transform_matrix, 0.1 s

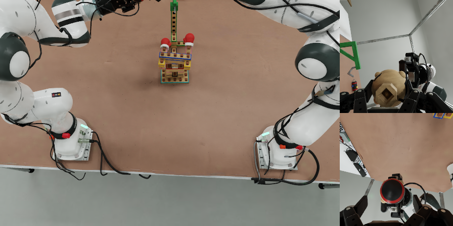R 454 122 502, 14 73 -67, -97 -2 -22, 89. L 460 165 471, 20 -95 22, -22 18 96, 66. Camera -307 -3 1138, 36 2 -93, 5 -100 -1
right matrix: 0.174 -0.975 0.141 0.454 -0.687 -0.017 0.727 0.122 -0.706 -0.223 -0.672 0.502; gripper: 0.089
left matrix: 0.955 -0.219 0.200 0.460 0.241 0.179 -0.954 0.165 0.173 0.959 0.223 0.471; gripper: 0.066

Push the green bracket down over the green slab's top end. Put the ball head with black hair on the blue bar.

right matrix: 0.178 -0.975 0.133 0.454 -0.674 -0.022 0.739 0.127 -0.717 -0.221 -0.661 0.506
left matrix: 0.956 -0.216 0.198 0.463 0.239 0.184 -0.954 0.163 0.169 0.959 0.227 0.469; gripper: 0.025
